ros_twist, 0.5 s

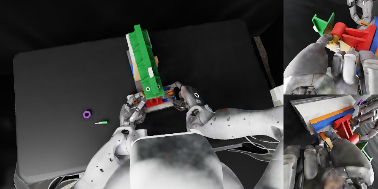R 417 -106 93, 34 54 -77, -85 52 -1, 16, tips -41 -84 193, -39 -110 194, -23 -78 94, -2 -80 88, 17 -86 79. L 401 8 164, 52 -81 27, 58 10 -81, 24, tips -51 80 189, -51 115 191, -27 82 91, -7 83 86, 12 89 76. Camera 188 52 1101, 23 -3 -97, -13 -99 0

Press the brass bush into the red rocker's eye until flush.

right_twist: {linear: {x: 0.000, y: 0.000, z: 0.000}, angular: {x: 0.00, y: 0.00, z: 0.00}}
right_gripper: {position: 0.008}
right_thumb: {thumb_x: 0.000, thumb_y: 0.000, thumb_z: 0.000}
right_index: {index_x: 0.000, index_y: 0.000, index_z: 0.000}
right_middle: {middle_x: 0.000, middle_y: 0.000, middle_z: 0.000}
right_ring: {ring_x: 0.000, ring_y: 0.000, ring_z: 0.000}
right_little: {little_x: 0.000, little_y: 0.000, little_z: 0.000}
left_twist: {linear: {x: 0.002, y: -0.007, z: 0.000}, angular: {x: 0.00, y: 0.00, z: 0.00}}
left_gripper: {position: 0.017}
left_thumb: {thumb_x: 0.000, thumb_y: 0.000, thumb_z: 0.000}
left_index: {index_x: 0.000, index_y: 0.000, index_z: 0.000}
left_middle: {middle_x: 0.000, middle_y: 0.000, middle_z: 0.000}
left_ring: {ring_x: 0.000, ring_y: 0.000, ring_z: 0.000}
left_little: {little_x: 0.000, little_y: 0.000, little_z: 0.000}
